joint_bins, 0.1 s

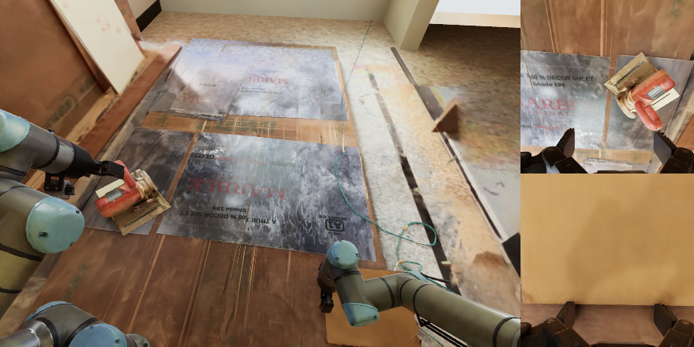R joints 106 -93 148 -145 -90 -73, 254 -187 2, 0 0 -100, -100 1 0, 88. L joints 73 -127 111 -103 -83 -16, 369 461 422, 48 -1 -87, -2 100 -2, 88. Camera -79 13 974, 67 5 -75, 9 -100 2

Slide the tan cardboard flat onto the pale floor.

112 120 134 130 128 112 255 128 128 128 128 128 128 255
